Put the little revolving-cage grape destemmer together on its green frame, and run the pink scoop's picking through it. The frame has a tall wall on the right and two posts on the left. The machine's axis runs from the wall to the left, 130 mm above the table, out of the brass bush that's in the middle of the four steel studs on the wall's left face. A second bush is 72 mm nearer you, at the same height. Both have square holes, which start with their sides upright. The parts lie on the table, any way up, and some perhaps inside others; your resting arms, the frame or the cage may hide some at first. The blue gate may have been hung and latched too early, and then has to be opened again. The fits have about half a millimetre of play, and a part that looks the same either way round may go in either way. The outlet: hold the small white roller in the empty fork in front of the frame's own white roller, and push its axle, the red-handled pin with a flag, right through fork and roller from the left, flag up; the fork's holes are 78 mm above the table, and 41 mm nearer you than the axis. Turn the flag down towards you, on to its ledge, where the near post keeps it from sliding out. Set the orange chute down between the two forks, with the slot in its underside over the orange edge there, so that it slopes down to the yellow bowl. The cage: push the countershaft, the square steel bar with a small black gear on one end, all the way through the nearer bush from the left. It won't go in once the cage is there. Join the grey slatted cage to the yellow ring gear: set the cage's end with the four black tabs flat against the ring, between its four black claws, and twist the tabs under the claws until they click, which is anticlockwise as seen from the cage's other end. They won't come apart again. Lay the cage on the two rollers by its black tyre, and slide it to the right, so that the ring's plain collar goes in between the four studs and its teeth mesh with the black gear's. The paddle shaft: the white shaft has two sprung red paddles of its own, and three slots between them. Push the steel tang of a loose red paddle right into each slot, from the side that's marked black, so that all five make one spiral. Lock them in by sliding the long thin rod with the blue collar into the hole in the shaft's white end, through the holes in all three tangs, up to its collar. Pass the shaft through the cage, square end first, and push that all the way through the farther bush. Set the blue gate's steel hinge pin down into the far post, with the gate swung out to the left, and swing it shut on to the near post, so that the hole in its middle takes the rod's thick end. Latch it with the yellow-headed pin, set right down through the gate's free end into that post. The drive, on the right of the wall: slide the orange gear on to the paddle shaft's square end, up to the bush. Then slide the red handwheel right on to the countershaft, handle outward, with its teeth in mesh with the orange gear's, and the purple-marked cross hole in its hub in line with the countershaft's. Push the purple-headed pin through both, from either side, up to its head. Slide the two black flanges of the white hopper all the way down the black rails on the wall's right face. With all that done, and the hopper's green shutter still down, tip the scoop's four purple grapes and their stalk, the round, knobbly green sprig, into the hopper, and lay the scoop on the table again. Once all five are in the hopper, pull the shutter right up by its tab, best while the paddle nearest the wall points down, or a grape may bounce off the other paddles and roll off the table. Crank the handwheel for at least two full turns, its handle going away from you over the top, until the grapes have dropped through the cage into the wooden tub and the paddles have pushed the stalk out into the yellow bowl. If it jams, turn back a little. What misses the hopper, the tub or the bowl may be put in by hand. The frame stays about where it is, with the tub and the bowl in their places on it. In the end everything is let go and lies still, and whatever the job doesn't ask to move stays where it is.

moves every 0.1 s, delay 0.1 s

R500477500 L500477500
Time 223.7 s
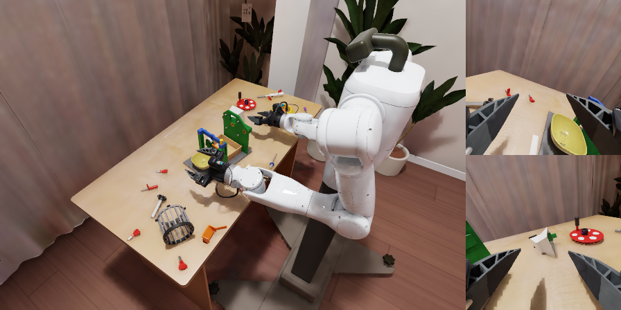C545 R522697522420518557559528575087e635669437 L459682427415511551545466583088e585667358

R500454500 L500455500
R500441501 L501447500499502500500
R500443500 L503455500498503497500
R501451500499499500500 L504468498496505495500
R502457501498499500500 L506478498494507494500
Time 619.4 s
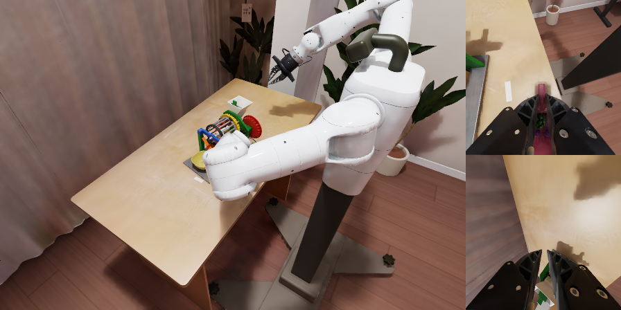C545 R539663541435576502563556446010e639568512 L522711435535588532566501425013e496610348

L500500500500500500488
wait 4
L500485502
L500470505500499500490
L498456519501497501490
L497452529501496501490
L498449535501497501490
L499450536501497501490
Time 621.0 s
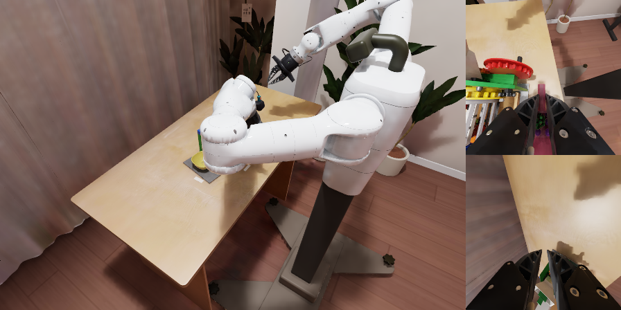C545 R539663541435576502563556446010e639568512 L521671458530590533575499434012e493599360

L497450535501496501490
L498454538501496501490
L498458539500496501490
L498471538500496501490e507476535
L498481538501496501490e509478533
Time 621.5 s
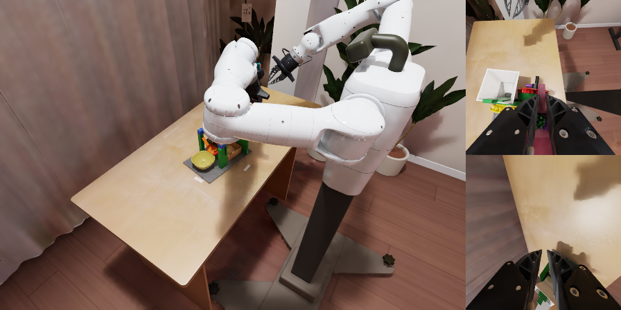C545 R539663541435576502563556446010e639568512 L521650476527590534580499440012e494590376

L496489530500497502490
L497495531500498501490
L498500534500497500490
L499503536500497500490
L499504536499497500490e517492535
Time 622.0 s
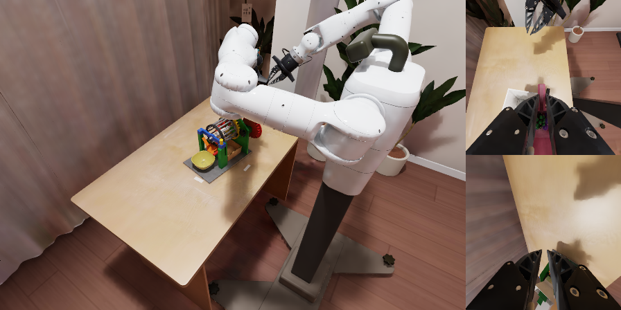C545 R539663541435576502563556446010e639568512 L519647493523591535583500444012e499585392

L499505536499497501490e520491536
L495504534500497502490
L498502523
L498502518500498500490
L499502518
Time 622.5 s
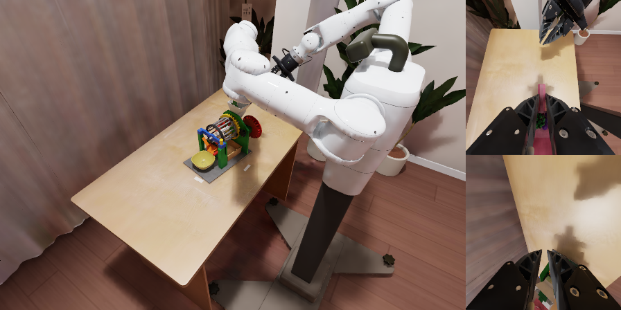C545 R539663541435576502563556446010e639568512 L519649508522591535585500448012e507584407

L500502518500499500490e516496518
L499502514e514495515
L496500511500498502490
L498499509
L500500509
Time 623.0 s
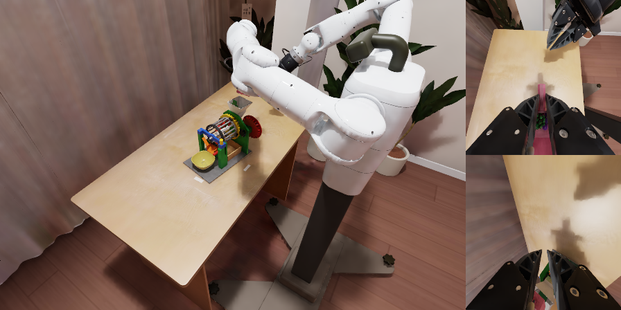C545 R539663541435576502563556446010e639568512 L518651515520591535586500450012e513584415

L500501508
L500501507
L500500507
L499500505e508497507
L499499502e505496503
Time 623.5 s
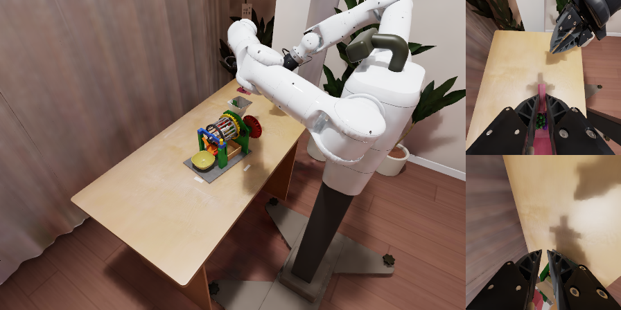C545 R539663541435576502563556446010e639568512 L519651519521591535587500450012e516585418

L497498501
L499497501
L500498501
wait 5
L500498500506499496490
L500497499512499492490
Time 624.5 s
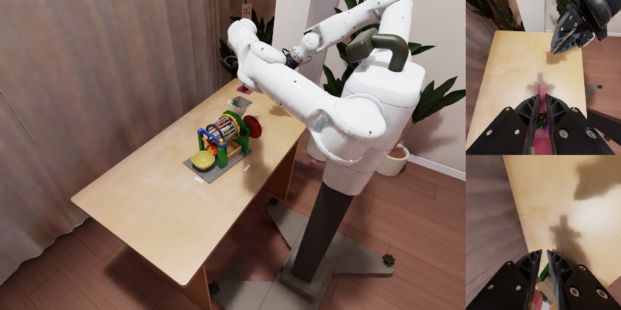C545 R539663541435576502563556446010e639568512 L518651520520590537587501450012e516585418

L500497496514500489490
L503498497515501489490
L502497496515501490490
L501497494515500490490
L500495494515500490490
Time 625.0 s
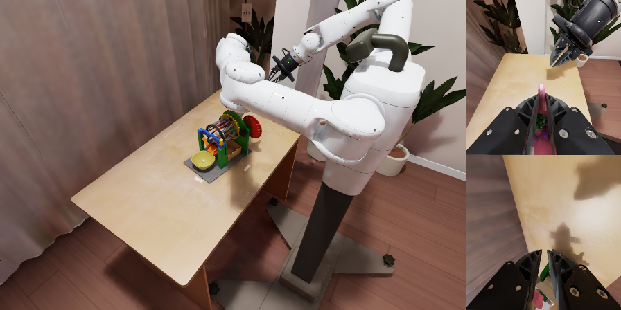C545 R539663541435576502563556446010e639568512 L518648519534573560587501450012e503591403

L499495493514500490490
L499495493513500491490
L498495493511500492490
L499496493510500493490
L498496494509500494490
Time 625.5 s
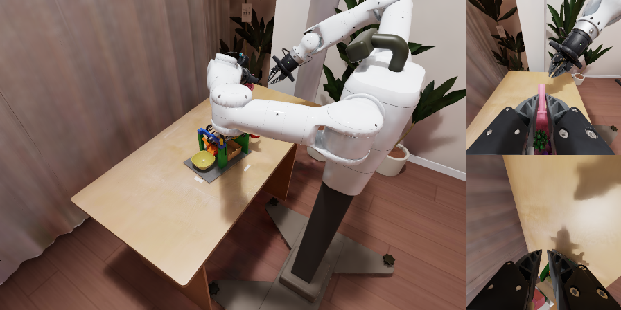C545 R539663541435576502563556446010e639568512 L517645517543550575587501450012e497600391

L498497494509500494490
L498496494509500494490e497520485
L498497493509500494490e498520485
L498496493509500494490
L497497492509500494490
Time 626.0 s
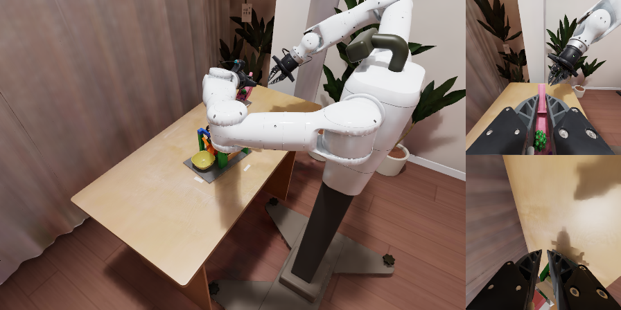C545 R539663541435576502563556446010e639568512 L515642514547532582586501450012e495608384

L496496492509500494490
L496497492509499494490
L496497492509499494490
L497497492509500494490
L496497492509500494490
